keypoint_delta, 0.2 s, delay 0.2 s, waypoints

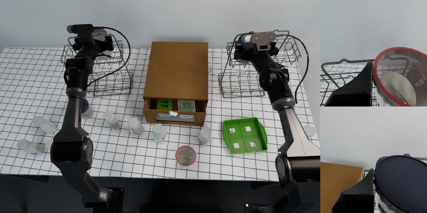R 281 584 547, -5 32 95, 100 0 5, 84. L -292 551 593, 0 36 93, 100 2 -1, 85. Camera 915, -8 89 45, 100 9 0

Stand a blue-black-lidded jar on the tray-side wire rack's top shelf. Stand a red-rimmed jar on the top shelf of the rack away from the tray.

R499502499541499503460498499 L501534507462500499543504499
